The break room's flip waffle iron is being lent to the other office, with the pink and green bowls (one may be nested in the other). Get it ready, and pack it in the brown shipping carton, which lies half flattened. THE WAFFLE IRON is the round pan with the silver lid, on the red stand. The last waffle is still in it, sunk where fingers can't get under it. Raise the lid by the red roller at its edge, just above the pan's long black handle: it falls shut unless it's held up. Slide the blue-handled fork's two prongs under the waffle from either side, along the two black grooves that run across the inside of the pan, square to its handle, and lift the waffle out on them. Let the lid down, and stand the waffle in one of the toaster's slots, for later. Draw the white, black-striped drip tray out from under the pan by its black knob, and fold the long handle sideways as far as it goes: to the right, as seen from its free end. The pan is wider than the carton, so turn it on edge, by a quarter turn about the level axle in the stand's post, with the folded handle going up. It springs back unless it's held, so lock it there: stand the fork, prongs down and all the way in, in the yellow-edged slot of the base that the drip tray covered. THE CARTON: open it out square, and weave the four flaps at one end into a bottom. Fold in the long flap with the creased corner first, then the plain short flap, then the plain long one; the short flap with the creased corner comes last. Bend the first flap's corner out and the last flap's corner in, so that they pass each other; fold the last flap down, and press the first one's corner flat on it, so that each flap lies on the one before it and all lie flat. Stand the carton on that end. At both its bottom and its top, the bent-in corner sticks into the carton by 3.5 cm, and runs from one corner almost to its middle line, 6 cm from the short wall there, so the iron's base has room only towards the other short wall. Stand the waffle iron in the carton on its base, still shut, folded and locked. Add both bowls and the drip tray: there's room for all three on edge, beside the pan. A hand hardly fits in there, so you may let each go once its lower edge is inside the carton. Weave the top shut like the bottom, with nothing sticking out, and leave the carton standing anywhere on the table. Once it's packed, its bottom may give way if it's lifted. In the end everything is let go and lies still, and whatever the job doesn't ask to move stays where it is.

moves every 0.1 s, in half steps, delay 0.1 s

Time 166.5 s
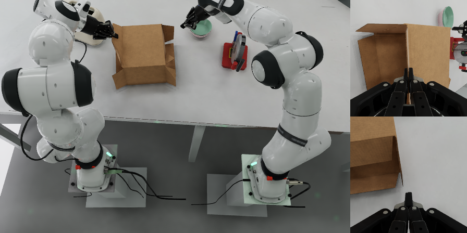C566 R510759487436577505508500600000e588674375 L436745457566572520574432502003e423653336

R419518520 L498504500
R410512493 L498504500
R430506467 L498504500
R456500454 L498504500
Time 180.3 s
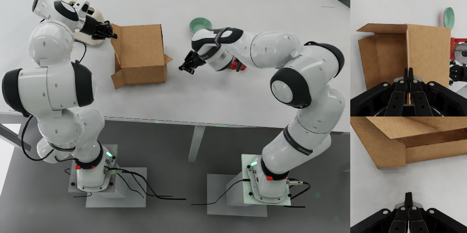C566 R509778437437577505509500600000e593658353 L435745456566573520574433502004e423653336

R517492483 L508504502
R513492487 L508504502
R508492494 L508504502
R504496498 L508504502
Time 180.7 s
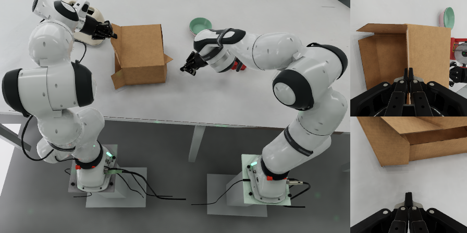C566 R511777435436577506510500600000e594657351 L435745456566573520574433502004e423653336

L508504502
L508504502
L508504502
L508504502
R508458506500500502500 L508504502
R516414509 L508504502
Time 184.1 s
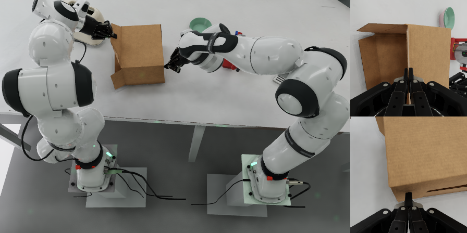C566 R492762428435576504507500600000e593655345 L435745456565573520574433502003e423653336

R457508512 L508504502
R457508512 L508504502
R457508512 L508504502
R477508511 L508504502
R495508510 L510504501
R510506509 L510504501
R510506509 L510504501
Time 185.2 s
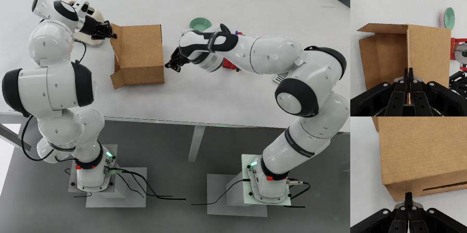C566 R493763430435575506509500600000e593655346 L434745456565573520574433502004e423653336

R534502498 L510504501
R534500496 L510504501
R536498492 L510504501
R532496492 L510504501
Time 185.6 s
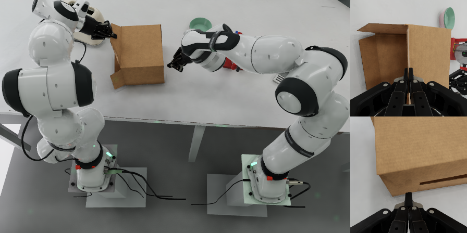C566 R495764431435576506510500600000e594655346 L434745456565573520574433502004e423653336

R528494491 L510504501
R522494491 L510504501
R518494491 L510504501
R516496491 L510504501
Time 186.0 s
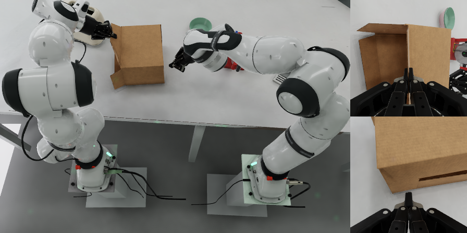C566 R497764431435576506510500600000e594655345 L434745456565573520574433502004e424653336

R516496491 L510504501
R516496491 L510504501
R516496493 L510504501
R516496493 L510504501
R546478496496514498540 L516474495499502512496
R578458500494530498540 L521442487497500524496
R606440503492544496540 L529412481498500536496
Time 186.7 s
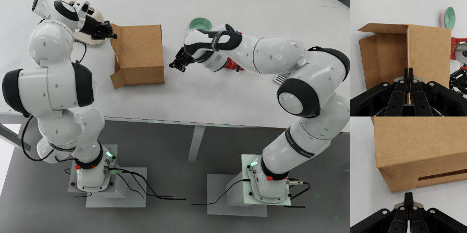C566 R498763431435576507512501599009e595654343 L435745456564574519576435503004e425654334

R624428502492550494540 L533384478500498542496
R630426499494552492527 L543372476502496546496
R632430497494552490514 L549374472502496548496
R630434497494554490500 L557382469502496548496
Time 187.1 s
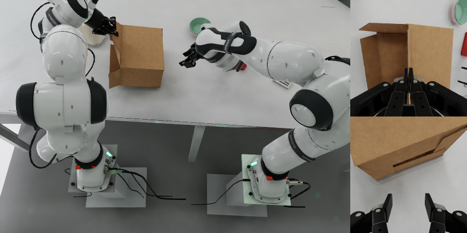C566 R512754434438577518535506593055e602651333 L439734451546587516588453504003e434656325

R628438500492554490500 L562388467500496548496
R622444500494552492500 L564402467500496544496
R614448498494548492500 L566410467500498542496
R592462493494538492500 L557426475502498532496
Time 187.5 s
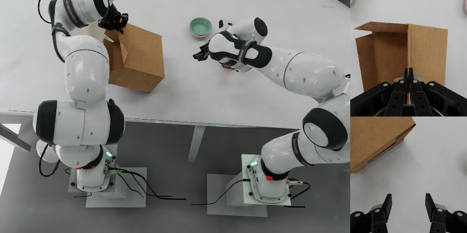C566 R529744436447579530559509581056e607650319 L447722444520597515597479506003e444662315

R590466493494538492500 L559432473502500532496
R594468495494540492500 L563434469502500534496
R582476496494534492500 L557438475503500528496
R588476494494536492500 L567444469504500532496
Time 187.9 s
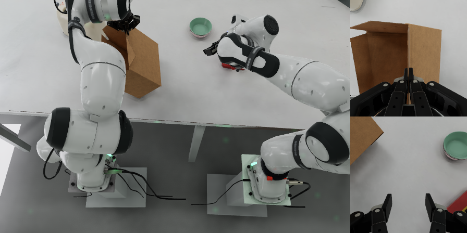C566 R540738437454581537573510568056e609651309 L455717438501599512600499507003e449666311

R594478495494540492500 L570450462502500534496
R582482494494536492500 L561456469501500528496
R590484493494538492500 L563464471502500532496
R596486495494542490500 L561470473502502538496
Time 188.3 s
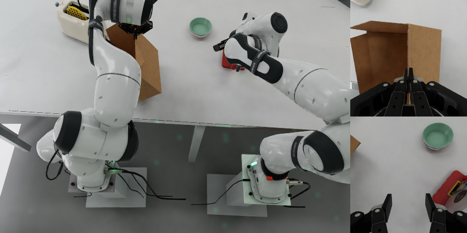C566 R551735438462583541584512553056e607653303 L463716431483598510598517508003e453670308

R582490494494534492500 L549472483502502530496
R588492496494538490500 L548484490504502530496
R596492497494542490500 L540496494502502530496
R580494496496536490500 L532492500503502522496
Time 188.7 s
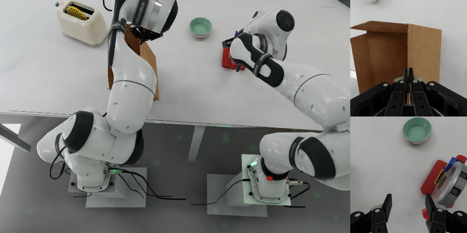C566 R562733439471585544592512537056e604654298 L469718426465593508594534508003e458673308

R588492496496538490500 L526496505505502514496
R594490495494542490500 L520496507506502506496
R580492494496536492500 L516488509
R588488496496540490500 L535488510504504500496
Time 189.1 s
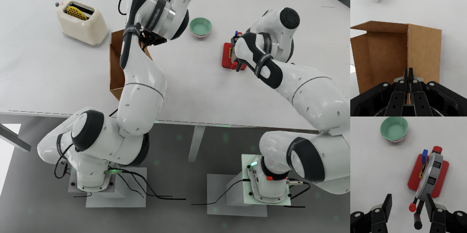C566 R573733440480587545597512520056e600655296 L471723425457590507590543508003e461675309

R594488497494542490500 L555488515504504502496
R580488496496536490500 L555484517506504502496
R586486500494538490500 L573482520506504504496
R590482501494542490500 L583478520504504504496
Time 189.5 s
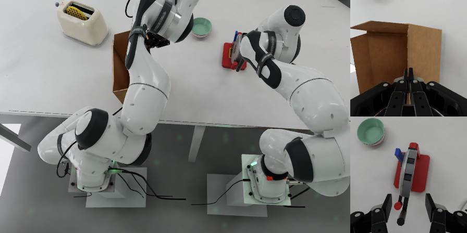C566 R584732441490589545599511502056e596656295 L474726425454589506589545508003e463677311

R576482500496536490500 L573472516504504502496
R552484499498524492500 L581476518504504504496
R530486496500514492500 L585480518504506504496
R518488493500508494500 L593486517502506506496
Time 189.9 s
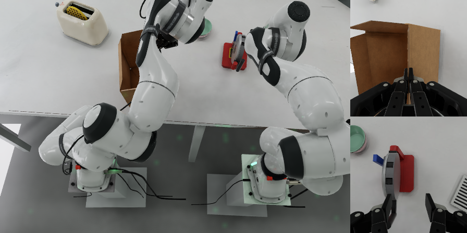C566 R592732442497590544599510487056e593657296 L482728427450587506587549508003e466678315

R514488493500506492500 L593488517502506506496
R514488493500506492500 L579482516504504504496
R514488493500506492500 L571480516504504502496
R516488495500506494500 L565476515504504502496
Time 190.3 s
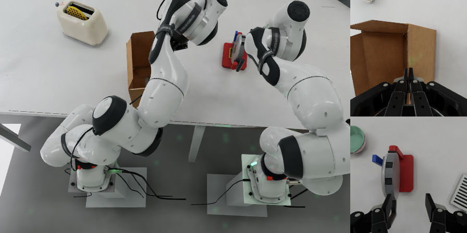C566 R592732442497590543599510487056e593657296 L491732428446584505584553508003e470681321

R516488495500506494500 L563480513504506500496
R518488495500504492500 L557480513506506498496
R516488495502504492500 L553482511506506496496
R516488495502504492500 L551484511504506496496
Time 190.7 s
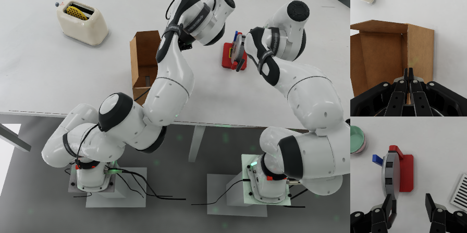C566 R592732442497590543599509486056e593657296 L495733429443582505582556508003e473683324

R516488495502504494500 L549484510504506496496
R516488495502504494500 L551486509504506496496
R516488495502504494500 L551488509504506496496
R516488495502504494500 L551490509504506496496
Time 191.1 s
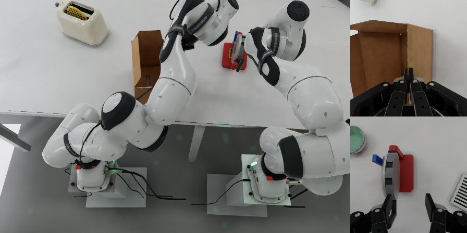C566 R592732442497590543599509486056e593657296 L497733429442581505581558508003e474685325

R516488495502504494500 L547490510504506494496
R516490495500504494500 L542488508504504494496
R512494495500504496500 L538488508504504492496
R506496496 L536488508504504492496
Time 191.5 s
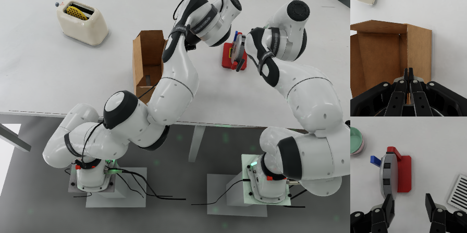C566 R594730441499590544599508485056e592657295 L498733429441581505581559507003e475686327

R504500498 L534486508504504492496
L534486506504504492496
L534486506504504492496
L534486506504504492496
L534486506504504492496
L534486506504504492496
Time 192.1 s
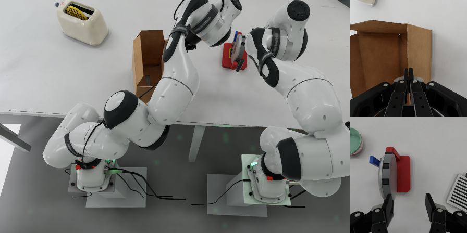C566 R594730441500590544599507485056e592658295 L499733429441580505581559507003e475686327

L534486506504504492496
L534486506504504492496
L534486506504504492496
L516492503500502496538
L500498498496500500538
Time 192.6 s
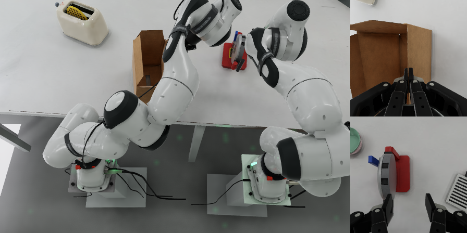C566 R594730441501590543599507484056e592658295 L499733429441580505581559507004e475686327

L490496497496500494537
L486488499499502486524
L488476497503506478511
L492468496507508472500
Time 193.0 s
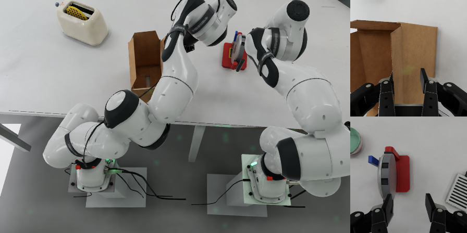C566 R594730441501590543599507484056e592658295 L493736429439579500579561509041e475686327

L496466492506512468500
L499470488506512464500
L512476491502512468500
L522482495501510472500
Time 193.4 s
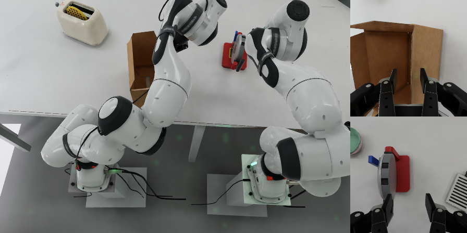C566 R594730441501590543599507484056e592658295 L487734428444583503582556512041e472683321

L544460498501510476500
L562434501501510480500
R472508507 L574414500503510480500
R445516515502500498500 L578400496501510482500
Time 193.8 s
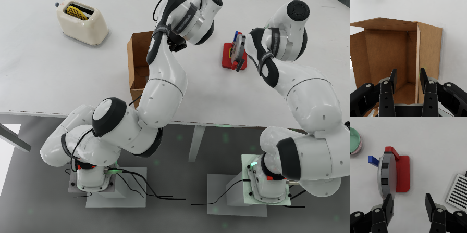C566 R594730441501590543599507484056e592658295 L487732427447585503584552511041e470681320

R435520519 L570406496501508484500
R425526530 L548400496497504484500
R426534540504500502500 L528394497495502482500
R444544549 L494400494489498483500
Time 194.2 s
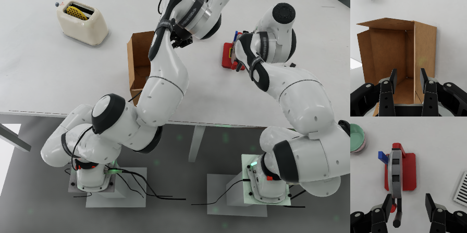C566 R585733441503590544599505484056e590658296 L492723426448586503585551510041e469679322

R461552554 L466408492485496481500
R476544549500496506500 L466426494487498481500
R486532541500496506500 L454448492485498481500
R488518533500496506500 L443466489483498483500
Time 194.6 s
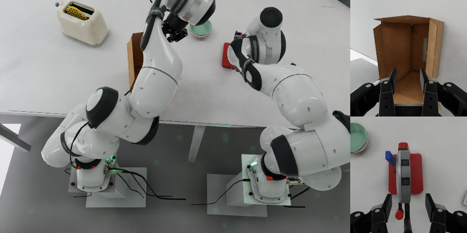C566 R581739444504589545598504483056e589657300 L486715425452587495587549512041e467676326

R485506527502498506500 L443478487483500485500
R485502525 L435486485483500485500
R487502523 L431490483483498483500
R487502521 L441488483485500485500
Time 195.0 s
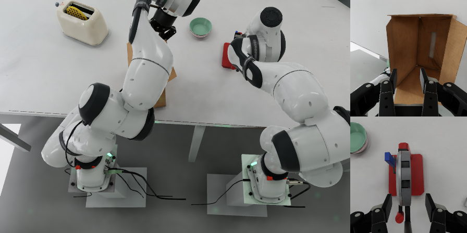C566 R581740445503590544598505483056e590656302 L475716424455588484587547514041e463673328

R487504521 L437492481483500483500
R487504521 L435498481483500483500
R487504521 L451494484485502483500
R487504521 L465508488491504484500
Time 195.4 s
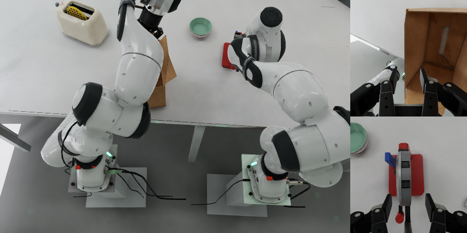C566 R581740445503590544598505483056e590656302 L464718421459587475588546515041e460670327

R487504521 L479520489495506486500
R489504519 L494514494499508488500
R491506514 L504504502501510490500
R493504510 L506504506505512490500
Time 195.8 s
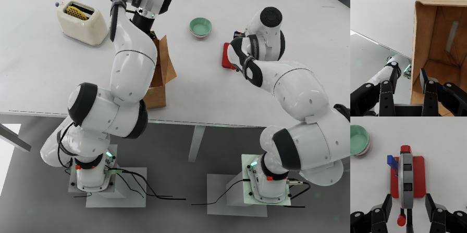C566 R580740447502589545598506484056e590655304 L458722418461587468588545515041e458669326

R496502506 L502510506505512490500
L498516506507512490500
L496518504505510490500
L498514506507510490500
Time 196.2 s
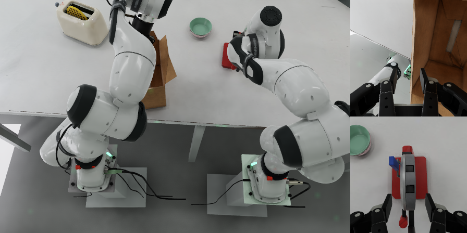C566 R579741448501589545598507484056e591655305 L457726417461586468588545514041e458669325

L503502510507510490500
L507498512507510490500
L507496512507510490500
L509498512507510490500
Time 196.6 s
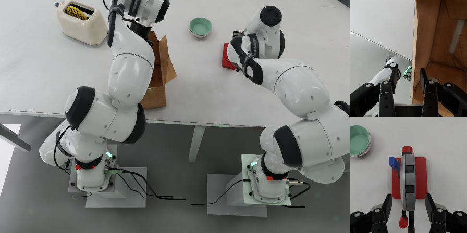C566 R579741448501589545598507484056e591655305 L455730415461586467588545514041e457668323

L509500512507510490500
L508502510509510490500
L511496511509510490500
L513490513509510490500
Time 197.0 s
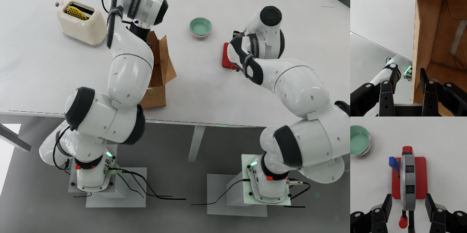C566 R579741448501589545598507484056e591655305 L454732415461586467588545514041e457668322

L515486515509510490500
L517484517509510490500
L517484517509510490500
L517484517510510492500
L517484515510510492500
L517484515510510492500
L517484515509510490500
L517484517509510490500
L517484517507510490500
L519484517507510490500
L519484517507510490500
L519484517507510490500
L519484517507510490500
L519484517507510490500
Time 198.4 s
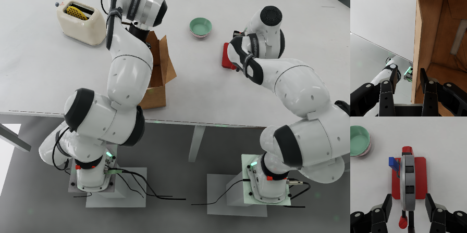C566 R579741448501589545598507484056e591655305 L453733415461586468589545514041e457668321

L517484513508508492500
L516486509506504494500
L514490505504502496500
L512496503
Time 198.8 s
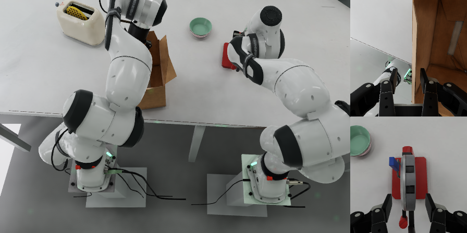C566 R579740448501589545598507484056e591655305 L454731416462588471590542511041e456668320

L510498503
L508498504
L508498504
L508498504
L508498504
L504498502
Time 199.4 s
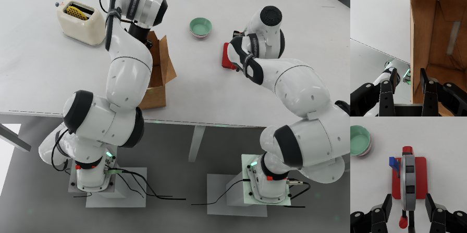C566 R579741448501589545598507484056e591655305 L455731416463589472590541511041e457668320

hold
hold
hold
R498514506 L502500502500500502460
R499526512498500504500 L504500502500500504460
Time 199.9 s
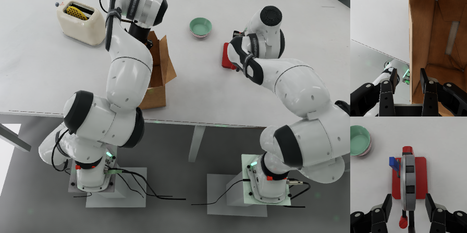C566 R579741448501589545599507484056e591655306 L456731416464589472591541511040e457668320

R499534516 L504500502500500504461
R499540520 L504500502500500504477
R499540520 L500500500502500492493
R501536518 L496498500503500478500
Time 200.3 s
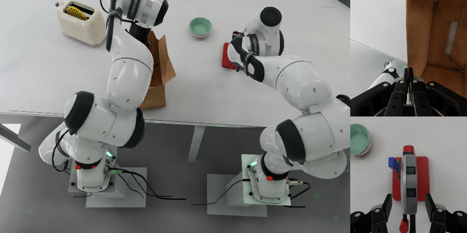C566 R579744450499590544598508485056e593653309 L456731416463589473590541511004e457669320

R501534518 L492498498504500466500
R503532516 L484500495504500460500
R505530516 L482504491504500456496
R505530518 L484510491504500456496
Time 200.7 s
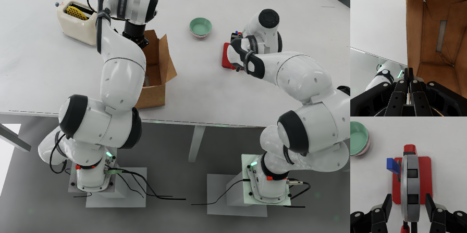C566 R578749452498590544598509485056e594652315 L455729417477594475596526512004e454667317

R507522514 L486514491504500456496
R504514510 L486516491504500458496
R504508506 L485518489502500458496
R504502504 L487518489502498458496
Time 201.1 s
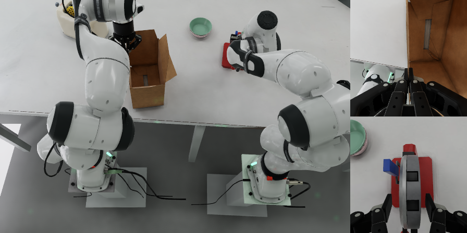C566 R579753453498590544598509485056e595652318 L453728417499598479599504512003e449665314

R504500504 L487520489502498458496
R504500504 L487520489502498458496
R506500504 L489522489502500458496
R506500504 L489524487502500458496
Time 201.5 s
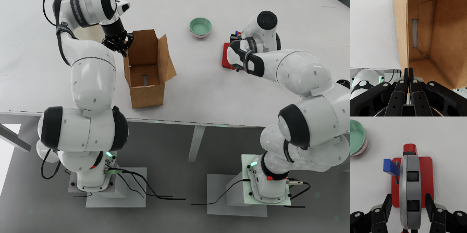C566 R578753454498590544598509485056e595652318 L451728417520596482598481511003e445664312

R506500502 L491524486502498458496
R504498502 L493526486502498456496
R504498502 L493526488500498456496
R504498502 L495528488500498456496
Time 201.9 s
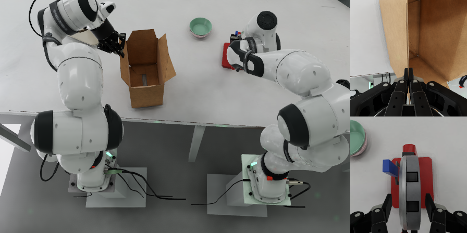C566 R579753454499590544598509485056e594652319 L449728417541590485591460509003e442663310

R504498502 L499526490496498468496
R504498502 L504526492493500480496
R504498502 L510524494492500490496
L512520495490500495496
